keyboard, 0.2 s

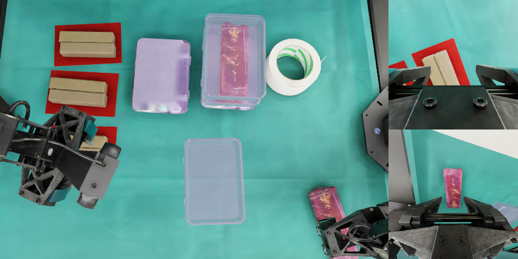R 299 623 -50, 0 100 0, -97 0 -25, 64. L -189 582 63, 14 99 -4, -37 2 -93, 64. Camera 680, 3 98 21, 100 -3 0

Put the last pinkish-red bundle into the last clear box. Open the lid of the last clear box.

L> d12 f1 s6 e7 l5
